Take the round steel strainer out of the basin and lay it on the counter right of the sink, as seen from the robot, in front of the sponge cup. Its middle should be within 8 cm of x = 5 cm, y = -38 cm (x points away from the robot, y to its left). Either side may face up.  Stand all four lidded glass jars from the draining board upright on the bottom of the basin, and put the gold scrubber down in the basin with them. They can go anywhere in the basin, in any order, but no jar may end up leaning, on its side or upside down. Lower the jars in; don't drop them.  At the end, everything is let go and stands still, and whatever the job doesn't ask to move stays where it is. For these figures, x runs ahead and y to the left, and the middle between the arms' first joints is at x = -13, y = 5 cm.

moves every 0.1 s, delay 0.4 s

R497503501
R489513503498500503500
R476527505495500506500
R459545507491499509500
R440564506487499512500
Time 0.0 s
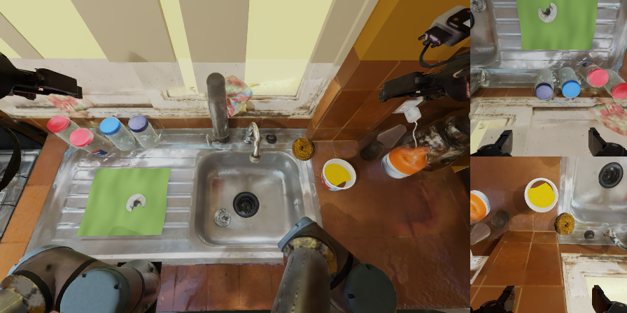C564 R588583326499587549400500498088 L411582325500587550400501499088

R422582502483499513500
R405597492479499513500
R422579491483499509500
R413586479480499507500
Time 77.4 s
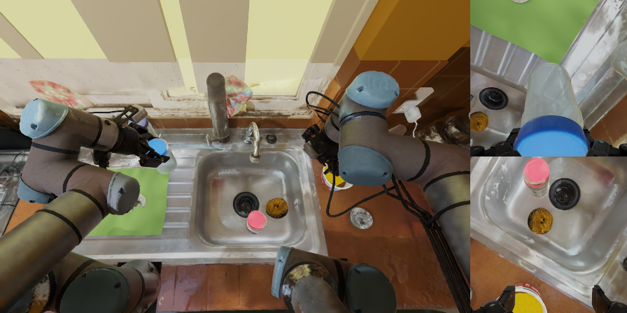C564 R566646317505600503449500586088 L448647325545586523455500589071

L567518409500548499490
L558517409500547498490
L545515419500541498490
L531511438500531499490
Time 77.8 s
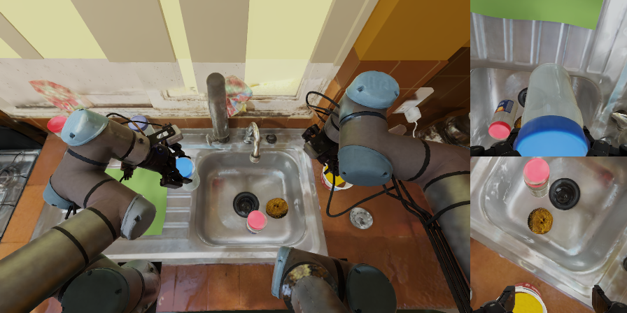C564 R566646317505600503449500586088 L469651308551586505491500600071

L519507459500520499490
L510504476500512500490
L505502487499506500490
L502501494499503500490
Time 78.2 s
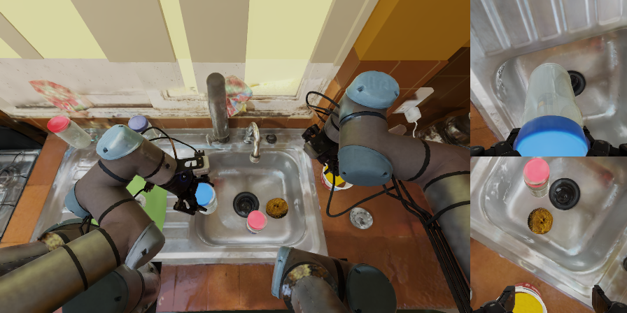C564 R566646317505600503449500586088 L484655288550585485529500596071

L501501497
hold
hold
hold
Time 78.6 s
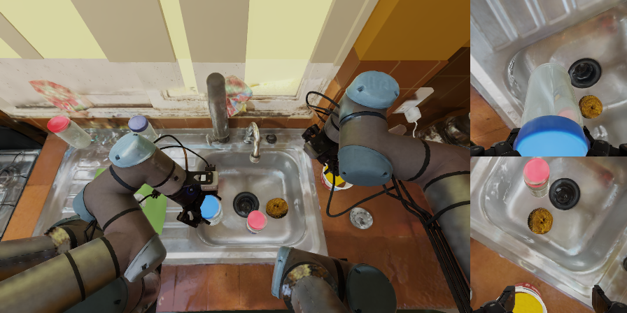C564 R566646317505600503449500586088 L487657280548585479541500591071

L502501501
L506507503
L512515505501501500490
L518525508
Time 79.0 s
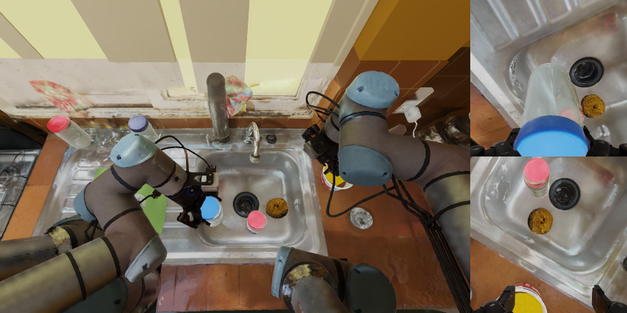C564 R566646317505600503449500586088 L487657279548585478542500591071

L523537508501502500490
L527547508
L529556507500503500490
L528562504500503500490
L525566501500503500490
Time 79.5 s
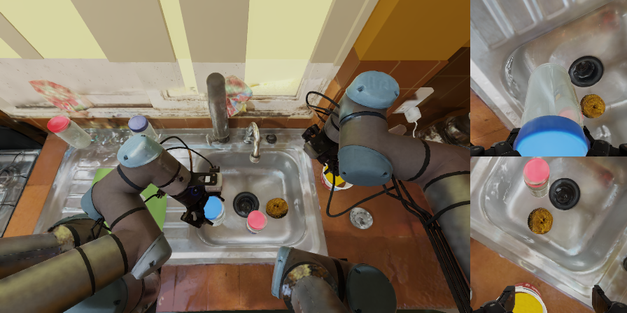C564 R566646317505600503449500586088 L490660280548585477542500591071

L521567497500503500490
L517565494500503500490
L512561491500503500490
L508554490
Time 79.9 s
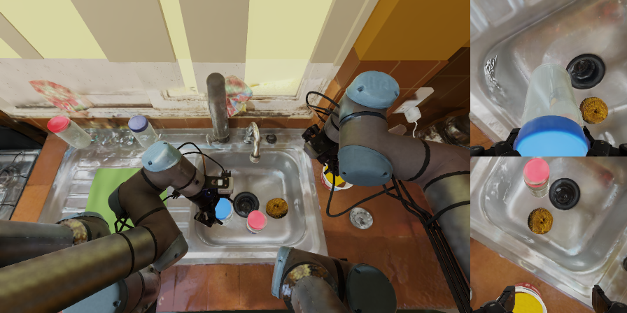C564 R566646317505600503449500586088 L497673282547585476545500589071

L505544490
L502532492500502500490
L501521495
L500512498
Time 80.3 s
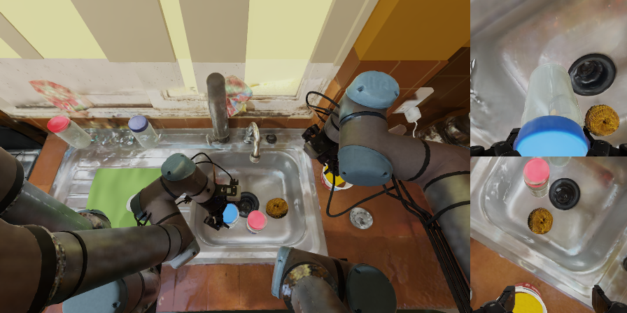C564 R566646317505600503449500586088 L501688281547585475547500588071

L500506499
L500503500
hold
hold
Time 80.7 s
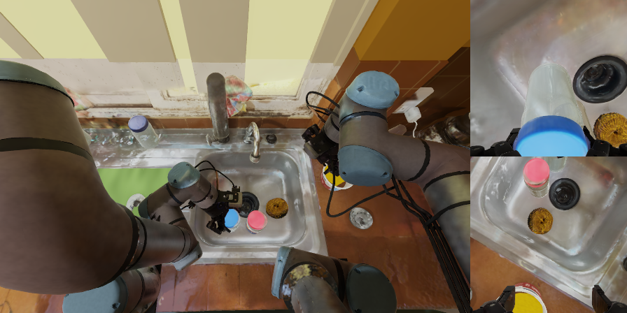C564 R566646317505600503449500586088 L502697279546585474549500587071

hold
hold
L500501500
L500502500
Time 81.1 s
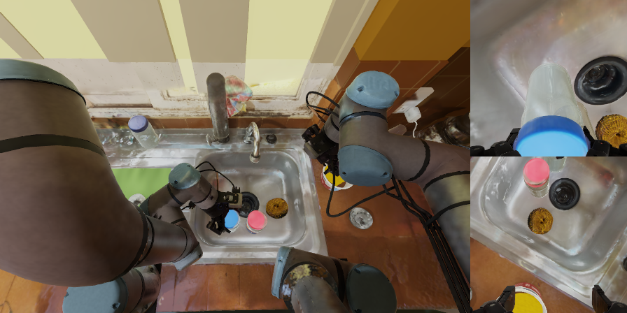C564 R566646317505600503449500586088 L502698278546585474549501587071

L500503500
L500504500
L499504500
L499504500
L499504500
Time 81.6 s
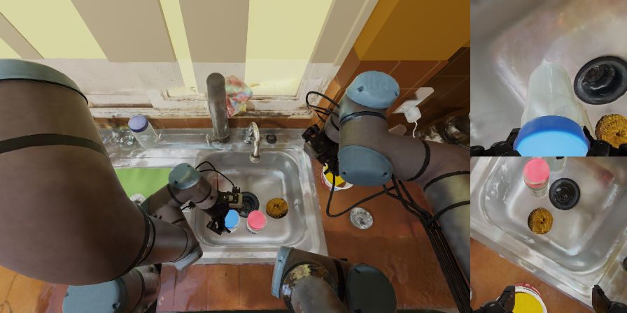C564 R566646317505600503449500586088 L502698279546585474549500587071

L500503500
L500504500
L500504500
L500504500
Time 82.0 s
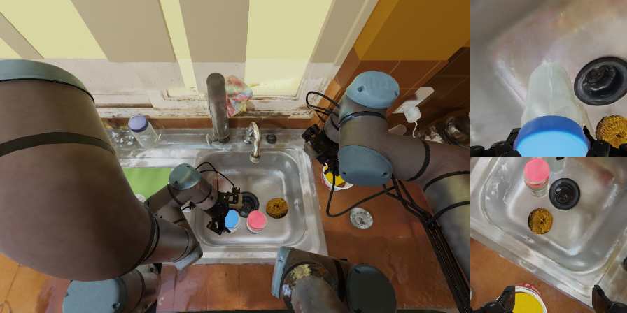C564 R566646317505600503449500586088 L502699279546585474549500587071

L500504500
L500503500
L500503500
L500502500
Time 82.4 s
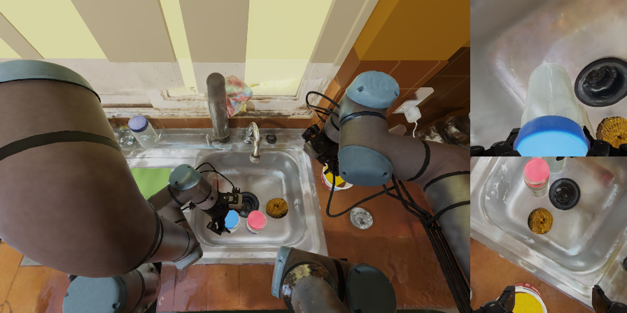C564 R566646317505600503449500586088 L502700279546585474549500587071

L500500500
hold
L500499500
L499498500
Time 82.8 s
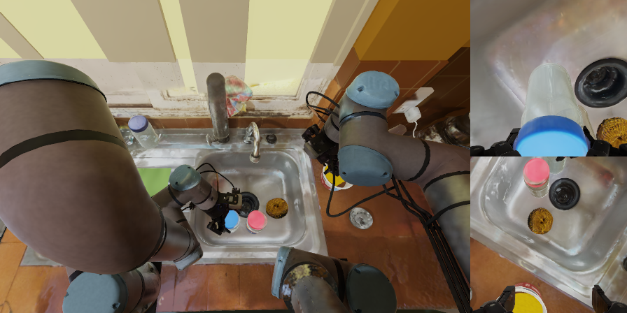C564 R566646317505600503449500586088 L502701279546585474549500587071

L500497500
L500497500
L500499500500500500517
L500500500500500500517
L500501500500500500517
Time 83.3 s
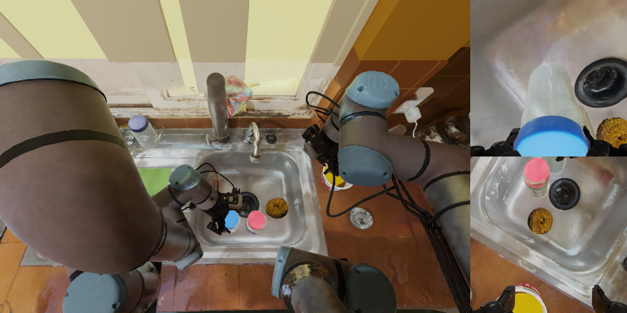C564 R566646317505600503449500586088 L502701279546585474549500587071

L500501500500500500517
L500501500500500500517
hold
hold
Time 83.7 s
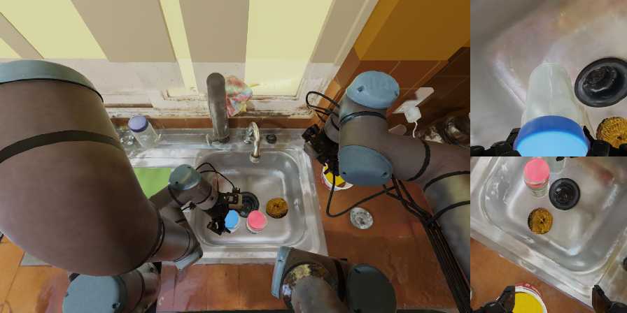C564 R566646317505600503449500586088 L502700279546585474549500587071

hold
L500494500
L500487500
L499472500
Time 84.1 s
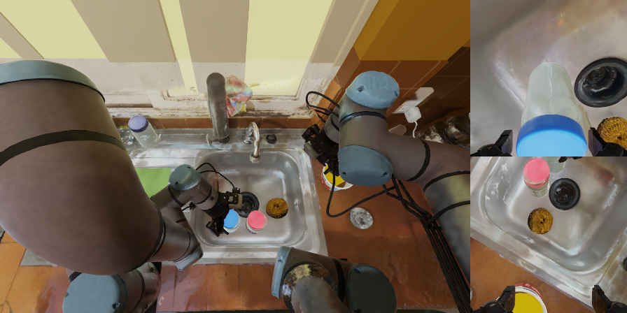C564 R566646317505600503449500586088 L502701279546585474549500587087

L499459500
L493444501500494500500
L488432502500489500500
L481428504500482500500
L474428505500477500500
L470430506500474500500
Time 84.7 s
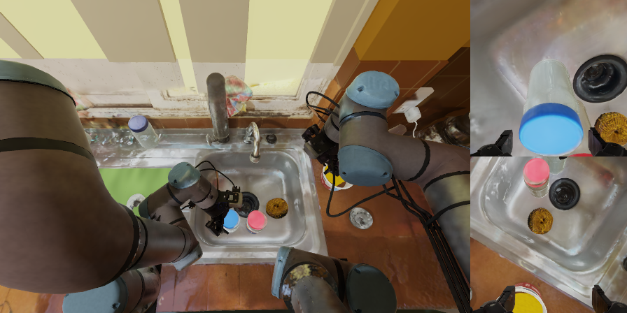C564 R566646317505600503449500586088 L502697279546585474549500587087

L468432507500472500500
L467434507500471500500
L467435507500470500500
L470441506500473500500
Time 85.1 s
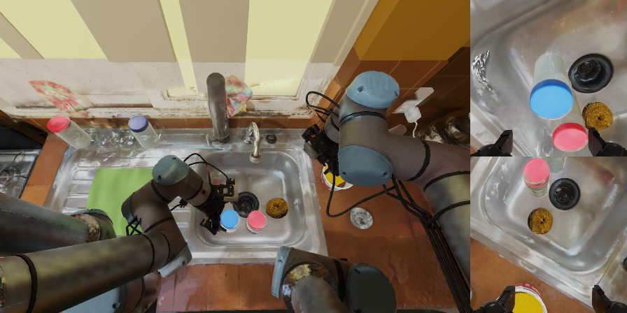C564 R566646317505600503449500586088 L499678280549585480538500593087

L473448505500476500500
L481462504500483499500
L487475503500489499500
L492486501500494500500
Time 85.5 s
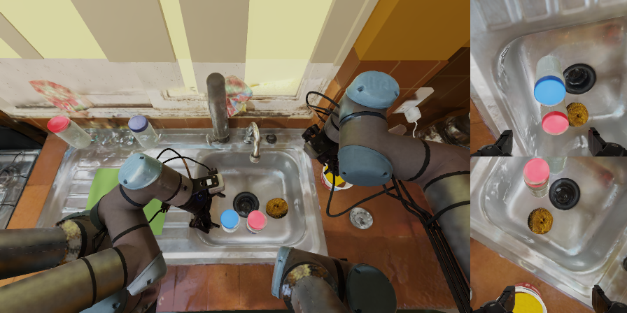C564 R566646317505600503449500586088 L491662281552585492515500599087

L496493501500497500500
L498497500
hold
hold
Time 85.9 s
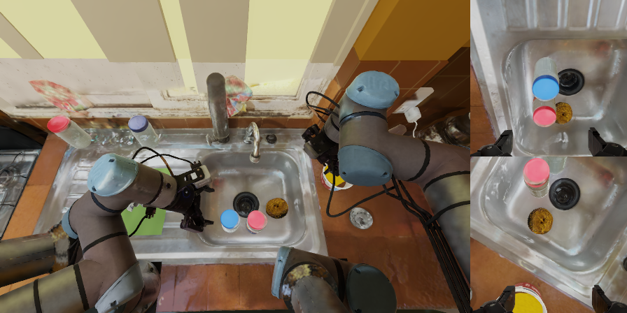C564 R566646317505600503449500586088 L486652283553585501499500600087

hold
L499499508500496500500
L494497528499486501500
L484494559499471502500
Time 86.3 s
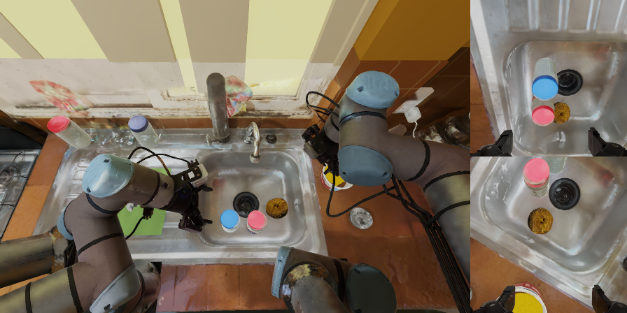C564 R566646317505600503449500586088 L486651283553585502497500600087

L469491595499454503500
L446490627498437504500
L452492608499447503500
L429493623499437503500
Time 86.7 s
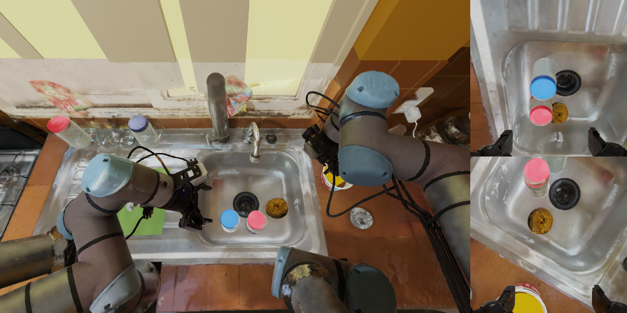C564 R566646317505600503449500586088 L485651285553585504493500600087

L442496590500453502500
L417497605500443501500
L433498578500457500500
L406500592501446500500
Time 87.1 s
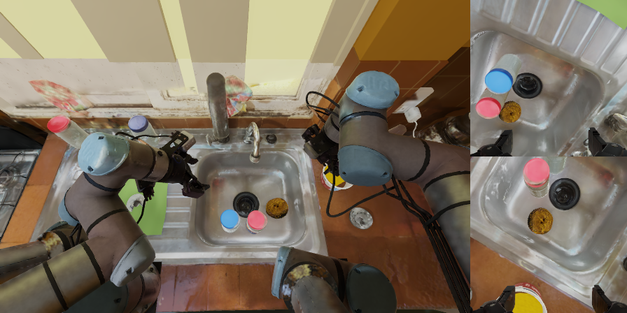C564 R566646317505600503449500586088 L476648310544587524452500588087

L383502595502439499500
L401503576502450500500
L389504572503448499500
L393506559504453499500
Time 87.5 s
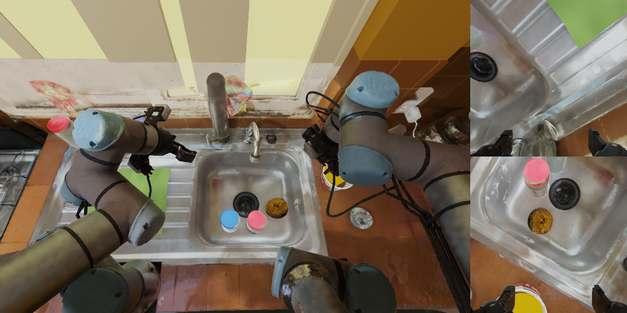C564 R566646317505600503449500586088 L460647333529587540420500559087

L408505546504461499500
L433505532503472500500
L458503519502483500500
L477503510501491500500
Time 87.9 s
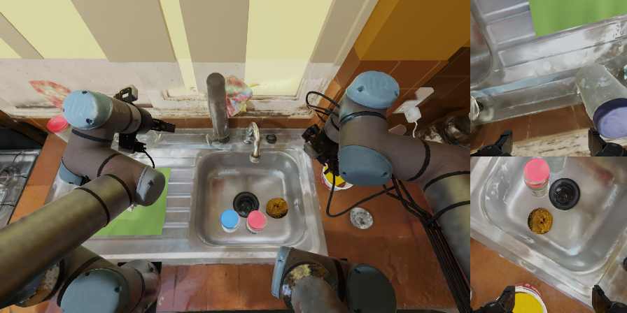C564 R566646317505600503449500586088 L438647351511587549403500524087

L488502505500496500500
L494502502
L497501501
hold
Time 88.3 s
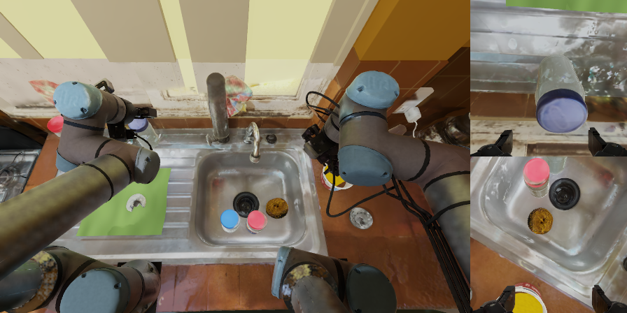C564 R566646317505600503449500586088 L417648362496585553400500492087

hold
hold
hold
L501505499
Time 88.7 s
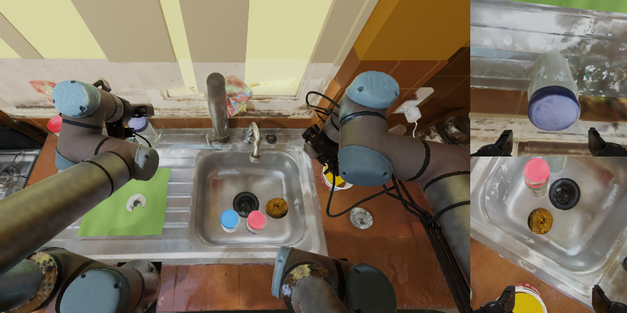C564 R566646317505600503449500586088 L415649363494585553401500490087

L500509499
L500513499
L499515499
L499515499
L498514499
L498513499
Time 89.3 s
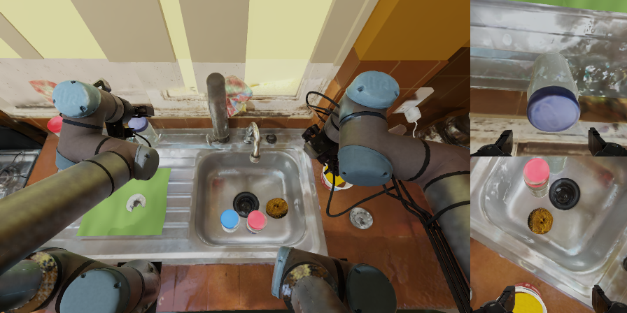C564 R566646317505600503449500586088 L415649363494585552401500490087

L498512499
L499511499
L499510499
L499509499
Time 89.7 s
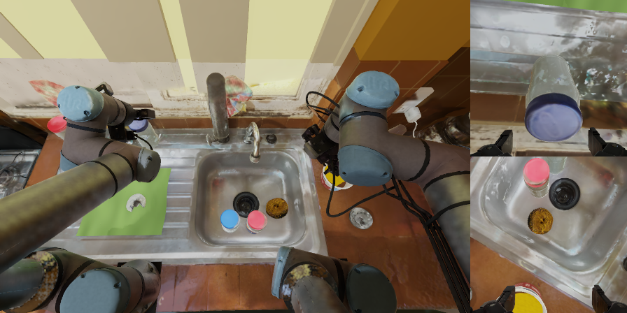C564 R566646317505600503449500586088 L415653363495585552401500490087

L499509499
L499508499
L499507499
L499506499
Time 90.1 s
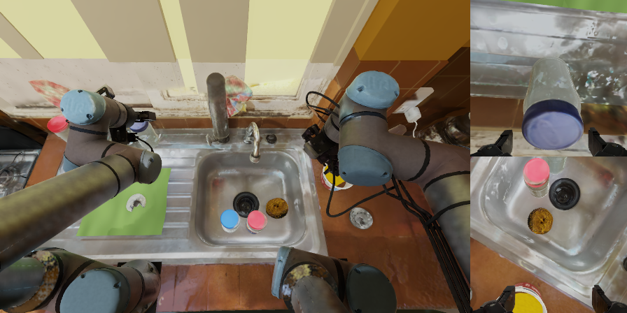C564 R566646317505600503449500586088 L414655363495585552401500490087

L499505499
L500505499
L500505499
L500505500
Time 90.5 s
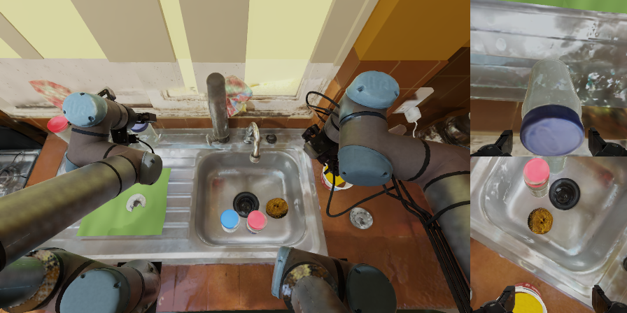C564 R566646317505600503449500586088 L414657363495585552401500490087

L500505500
L499505500
L499505499
L499505499
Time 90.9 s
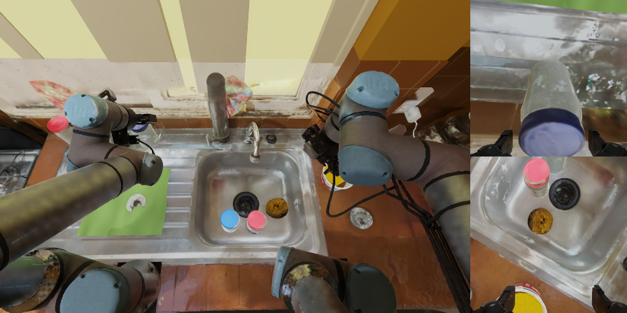C564 R566646317505600503449500586088 L414658363495585552401500490087

L499505499
L499504499
L500503499
L500502499
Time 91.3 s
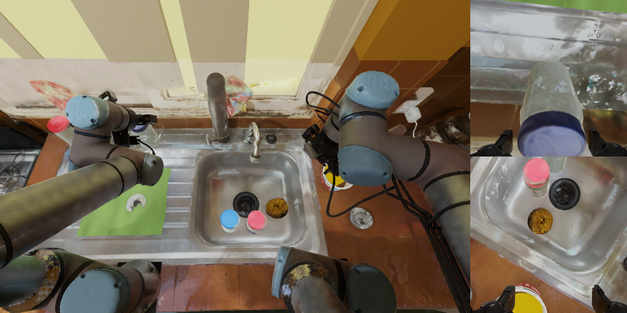C564 R566646317505600503449500586088 L414659363495585552401500490087

hold
hold
hold
L500500500500500500460
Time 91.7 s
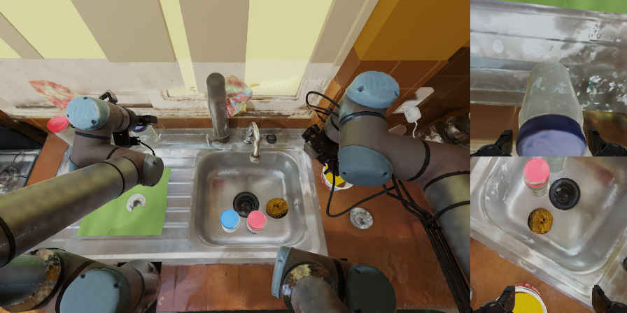C564 R566646317505600503449500586088 L414660363495585552401500490087

L500500500500500500460
L500500500500500500460
hold
L500500500500500500460
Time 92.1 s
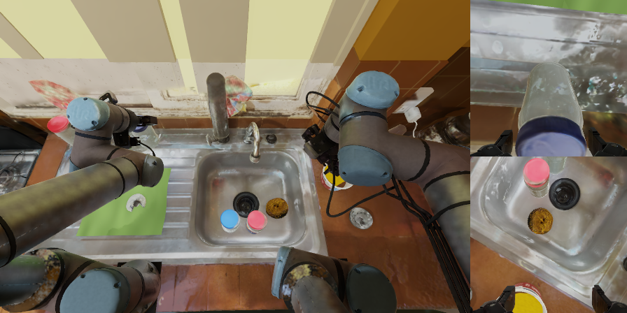C564 R566646317505600503449500586088 L414661363495585552401500490087

L500500500500500500460
L500500500500500500460
L500493500500500500460
L501486499
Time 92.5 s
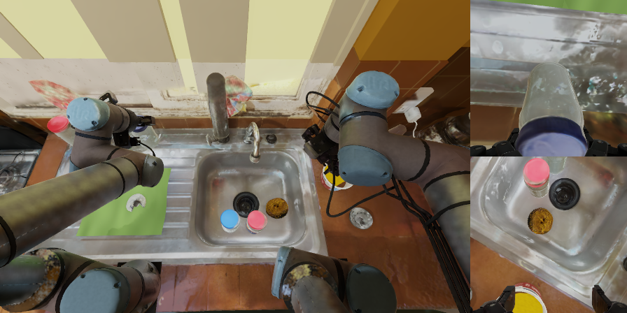C564 R566646317505600503449500586088 L414661363495585552401500490069

L508472493
L515460487501499500490
L528451474501497500490
L538446463501496500490
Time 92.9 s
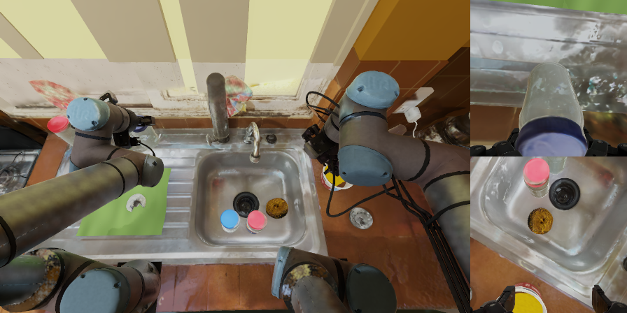C564 R566646317505600503449500586088 L414661362494585552401500490069

L547444453500495500490
L552444447500495500490
L540457457500496500490
L541457456500496500490
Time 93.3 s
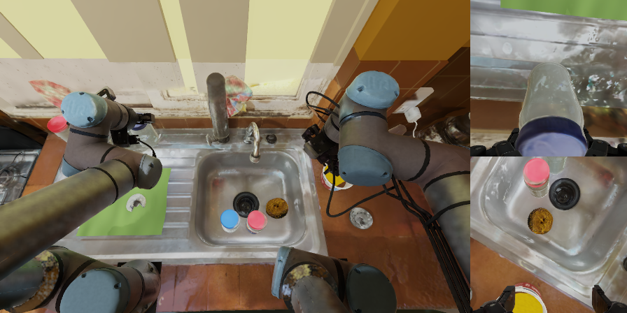C564 R566646317505600503449500586088 L417652359494585552401500489069

L542457454500496500490
L548452450501495500490
L553447447501495500490
L541458458501496500490
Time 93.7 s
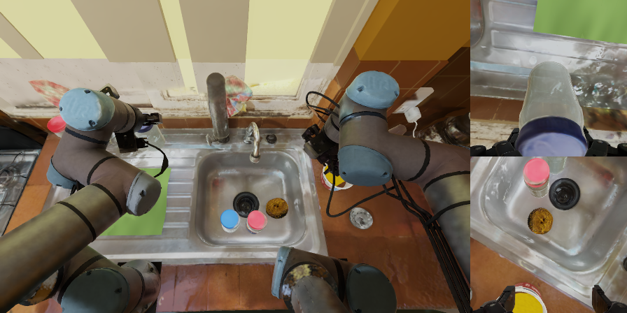C564 R566646317505600503449500586088 L429640348492585552401500485069

L536462462501497500490
L531466466501497500490
L523474475
L516482483
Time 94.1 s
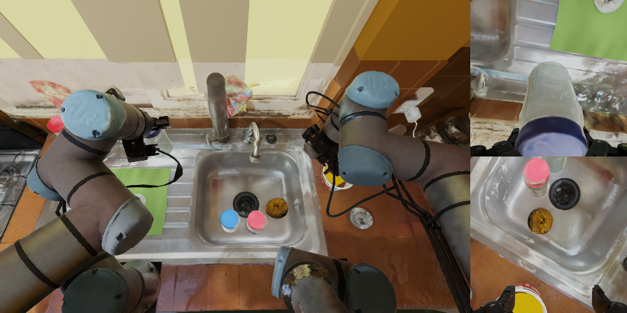C564 R566646317505600503449500586088 L439631338490585551402499482069

L509489491
L504493496
L502496498
L501497499
